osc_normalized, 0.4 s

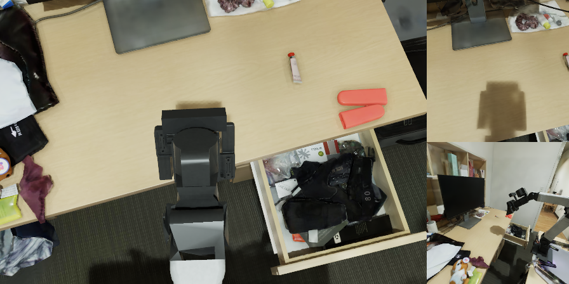R 347 -8 247, 76 1 -65, -1 -100 -2, 74. Camera 144 -25 999, 28 -2 -96, -7 -100 0

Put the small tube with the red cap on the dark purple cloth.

[0.318, -0.406, -0.202, -0.039, -0.097, 0.011, -0.78]
